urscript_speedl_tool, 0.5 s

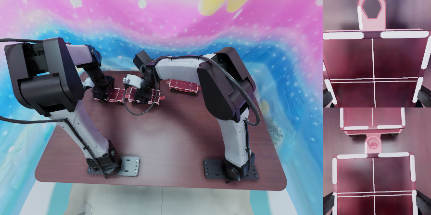R -119 528 370, -49 87 6, 13 0 99, 74. L -281 542 388, 0 100 0, 11 0 99, 74. Camera 575, -1 87 50, 100 1 0

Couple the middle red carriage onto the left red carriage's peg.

speedl(in_tool([-0.020, -0.002, 0.025, 0.05, -0.06, 0.02]), a=5) # right
rq_move(95) # right
speedl(in_tool([0.000, 0.000, 0.000, 0.00, 0.00, 0.00]), a=5) # left
rq_move(95) # left
